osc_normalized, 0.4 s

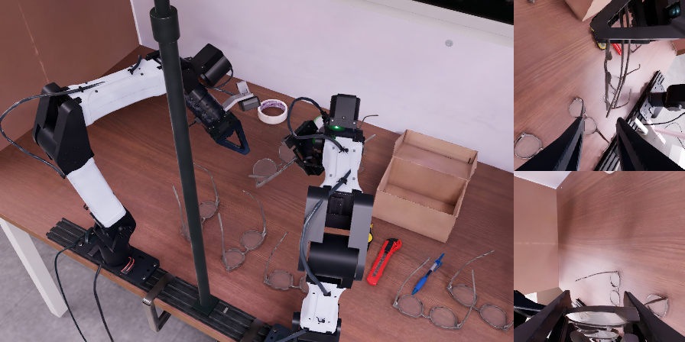R 324 -25 239, 29 74 -60, 2 -63 -77, 49. L 258 61 256, 11 -69 -72, -60 -62 50, 30. Camera -430 -374 1021, 60 35 -72, 50 -87 0

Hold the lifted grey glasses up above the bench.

[0.000, 0.002, 0.001, 0.008, -0.002, 0.000, 0.19, -0.003, -0.018, -0.040, 0.004, 0.012, 0.006, 0.36]
